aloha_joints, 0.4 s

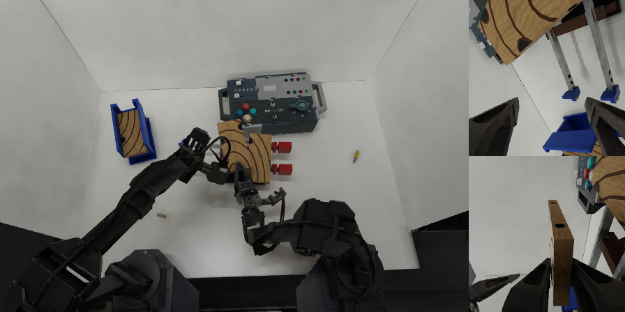R joints 70 29 44 62 -82 74, 298 13 181, 98 17 -1, -1 0 -100, 16. L joints -33 -14 40 23 29 72, 341 129 233, 59 -15 -79, -66 47 -58, 67. Camera -20 32 1017, 39 -1 -92, -4 -100 -1
[-0.578, -0.247, 0.701, 0.403, 0.512, 1.248, 0.99, 1.218, 0.501, 0.772, 1.084, -1.432, 1.288, 0.24]

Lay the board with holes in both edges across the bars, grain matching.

[-0.575, -0.100, 0.424, 0.248, 0.860, 1.226, 1.00, 1.305, 0.694, 0.468, 1.402, -1.503, 1.146, 0.00]
